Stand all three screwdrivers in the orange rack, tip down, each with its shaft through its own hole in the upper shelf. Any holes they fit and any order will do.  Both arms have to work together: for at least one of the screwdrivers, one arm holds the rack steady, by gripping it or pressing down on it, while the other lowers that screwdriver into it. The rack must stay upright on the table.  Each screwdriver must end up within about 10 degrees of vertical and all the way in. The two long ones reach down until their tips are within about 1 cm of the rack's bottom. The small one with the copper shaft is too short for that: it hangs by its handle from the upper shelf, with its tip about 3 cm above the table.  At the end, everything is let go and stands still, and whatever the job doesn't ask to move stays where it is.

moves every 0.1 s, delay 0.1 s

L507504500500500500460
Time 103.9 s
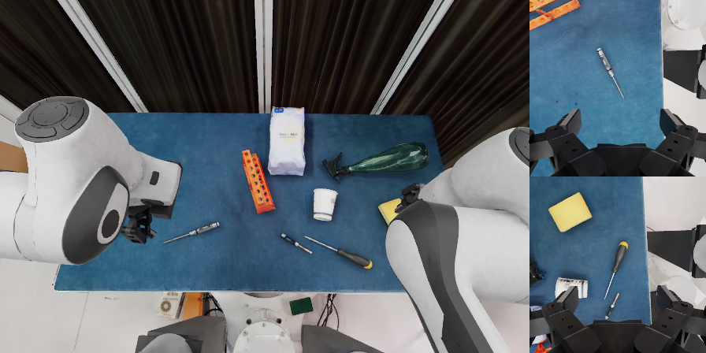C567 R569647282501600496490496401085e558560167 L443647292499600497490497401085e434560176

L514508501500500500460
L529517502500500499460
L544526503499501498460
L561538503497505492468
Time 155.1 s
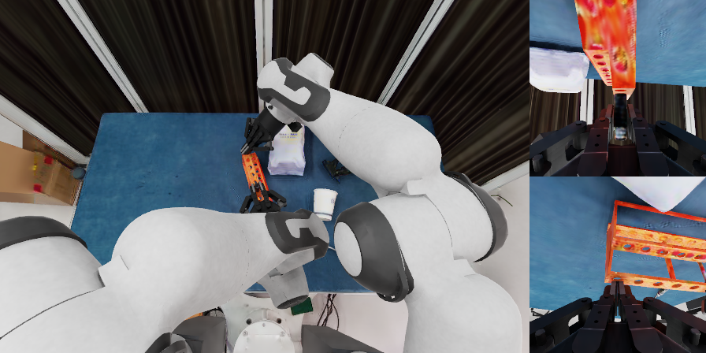C567 R484695354441573466550500413002e549594272 L494692325476539589404502473015e460563244

R502512499 L499505501498500500522
R502512499 L501501502499500500513
R501512499 L503497503500500499505
R502512499 L503494503
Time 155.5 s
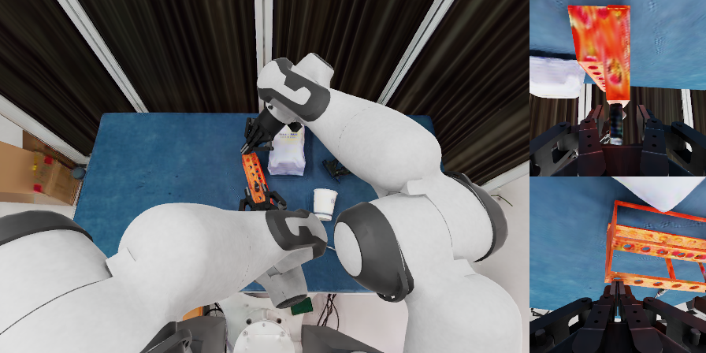C567 R484695354441573466550500413002e549594272 L493695324475541588404501473037e460563245

R501512499 L502495502
R502512499 L501496500
R502512499 L500497499
R502512499 L499497499
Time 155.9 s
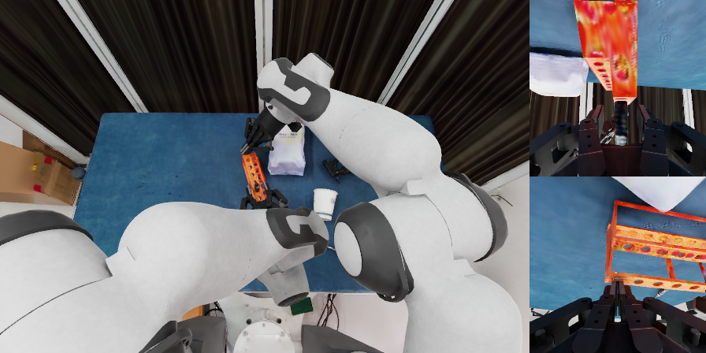C567 R484695354441573466550500413002e549594272 L494694325476541588404502473037e460563245

R501512499 L499496499
R502512499 L499496499
R502512499 L499497498
R502512499 L499498498
R502512499 L500494493
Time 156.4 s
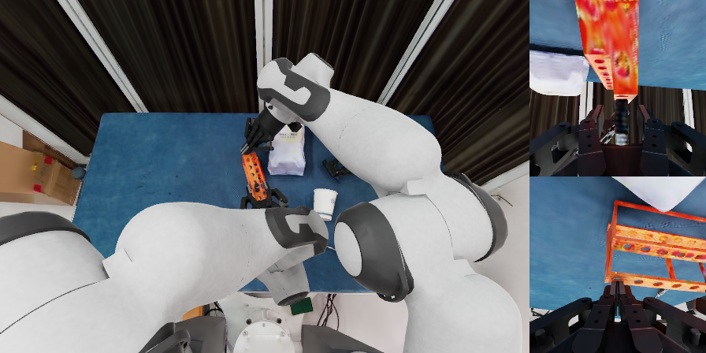C567 R484695354441573466550500413002e549594272 L494694326476541588404502473037e460563245

R502512499 L501489488
R502512499 L503480480
R502512499 L504471473
R502512499 L503470473
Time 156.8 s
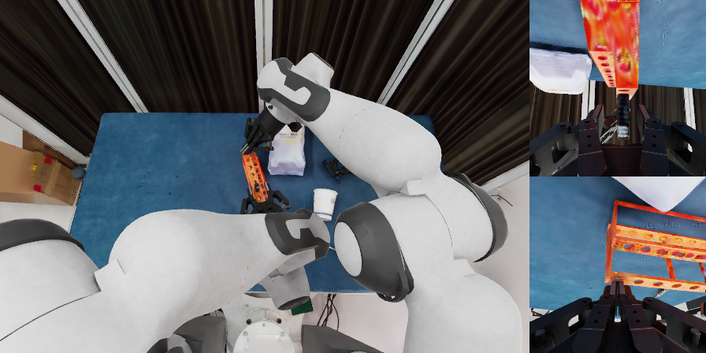C567 R484695354441573466550500413002e549594272 L495691323477541588404502474037e459561242

R502512499 L502471475
R502512499 L497475478
R502512499 L492479480
R502504501 L480482480492504505495
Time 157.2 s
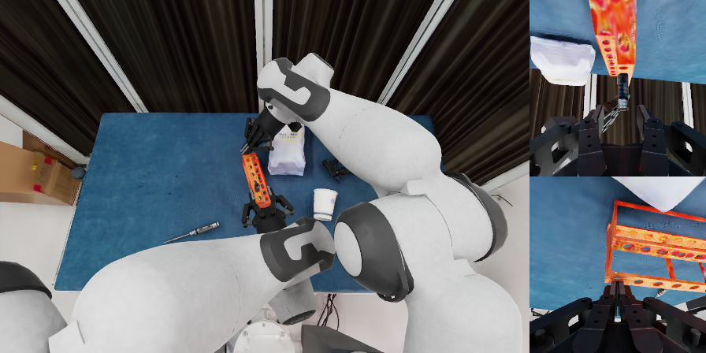C567 R484695354441573466550500413002e549594272 L496684317477541588404503474037e456557232

R502496504 L470483480484508509495
R514483500500500499540 L462482482474513515500
R526469496500500499540 L456479485468517518500
R547456485501502496540 L455479487463520520500
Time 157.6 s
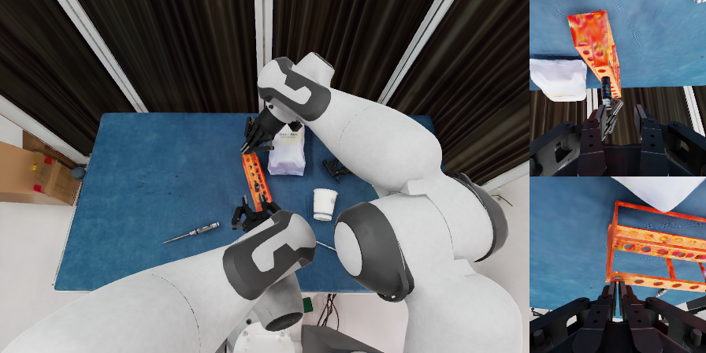C567 R484694354441573466550500413005e550594272 L492682312481552583402492482032e450554221

R565447474501504493540 L457480486460523521500
R578444460502508487540 L457486485456525522500e464500461
R584445448502511481540 L457491483451529524500e462501475
R583450435503514477540 L455499481445532526500e464501492
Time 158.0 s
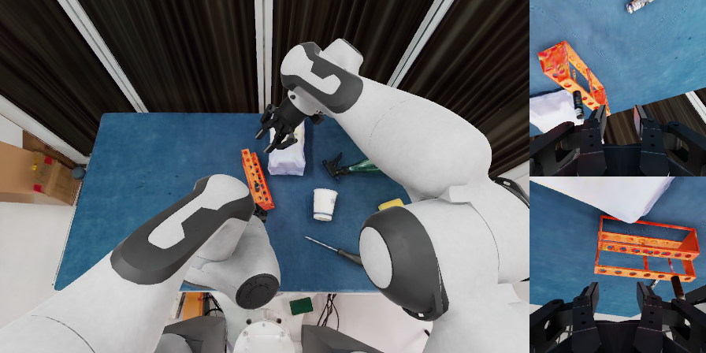C567 R501682353443576470545499411047e555583264 L479677310480573565405470504032e441552207

R578454428503517475533 L452506478439535527500e469500509
R572461419504518475524 L455519476433539529500e484499532
R569466412505519475514 L457530474427541531500e501500554
R566471408505519475505 L467542475422543532500e524504579
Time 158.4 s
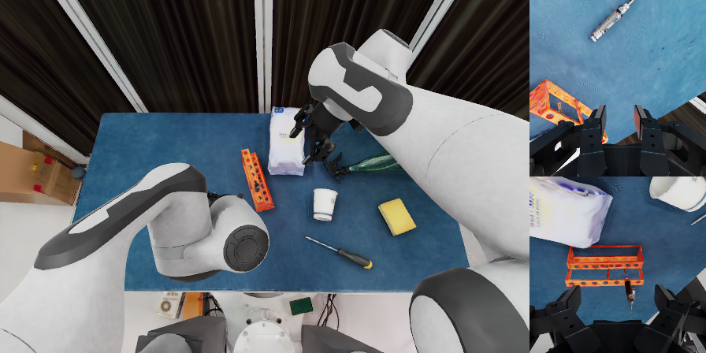C567 R523669339457588479532493406083e559564243 L470676309473585546414458528032e436552205

R565473406505519475500 L477552477418543532500e547510601
R563474406506519476500 L487561480416542532500e568520620
R563475407507520476500 L496568484417540532500e585533633
R563476409508520477500 L501576489428533527500e586542630
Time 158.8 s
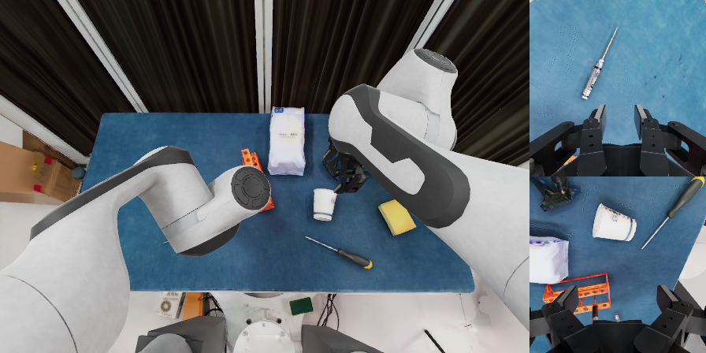C567 R542660317476596486514489402085e560554215 L461681304458590511438463569032e439553216

R563476411508519477500 L503581494443525522500e582551620
R556479419508516481500 L501573498463514516500
R550482426506513485500 L497559498479506510500
R538488440505509490500 L498533499489502506500
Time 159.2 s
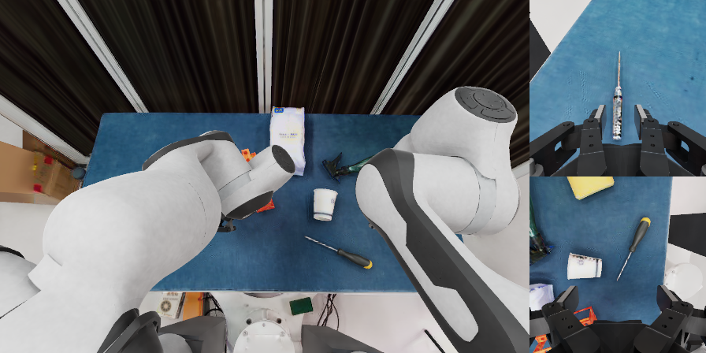C567 R559653296494600493497493400085e560554187 L459700301440578481464495593032e455561243

R530493452503506493500 L500513501494501503500
R519498467502504495500 L502502502497500502500
R512502478502503496500 L502499502
R508504485501502497500 L501499500497499502500
